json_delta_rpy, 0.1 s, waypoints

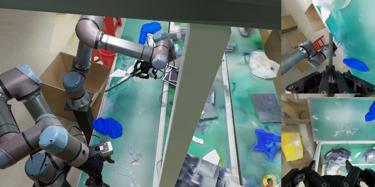R 389 -329 427, 49 1 -87, 1 100 2, 88. L 369 336 263, -82 -21 -54, 56 -52 -65, 12. Camera 543 -616 1320, -8 61 -79, 99 13 0

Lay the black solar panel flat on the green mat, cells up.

{"right": {"position": {"x": 58.9, "y": 88.5, "z": -30.0}, "rotation": {"roll": 4.5, "pitch": -3.5, "yaw": 4.6}}, "left": {"position": {"x": 0.6, "y": -0.3, "z": 0.2}, "rotation": {"roll": -0.2, "pitch": 0.2, "yaw": -0.1}, "grip": 0.00}}
